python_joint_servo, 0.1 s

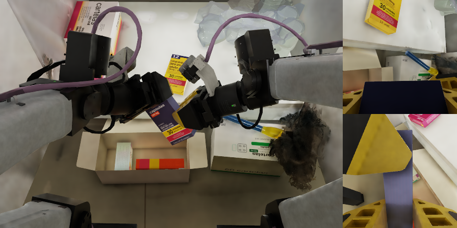R joints 9 82 36 -20 -54 -36, 241 -6 244, 10 84 -54, 87 -34 -36, 24. L joints -11 63 28 -11 29 -35, 265 48 256, 50 -59 -64, 0 -73 68, 62. Camera -89 3 711, 57 2 -82, 2 -100 -1
right.servo_j([0.163, 1.432, 0.631, -0.358, -0.939, -0.627])
right.gripper.move(0.024)
left.servo_j([-0.185, 1.106, 0.483, -0.194, 0.505, -0.603])
left.gripper.move(0.062)

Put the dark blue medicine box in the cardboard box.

right.servo_j([0.164, 1.429, 0.634, -0.359, -0.945, -0.636])
right.gripper.move(0.021)
left.servo_j([-0.185, 1.106, 0.483, -0.191, 0.506, -0.603])
left.gripper.move(0.059)
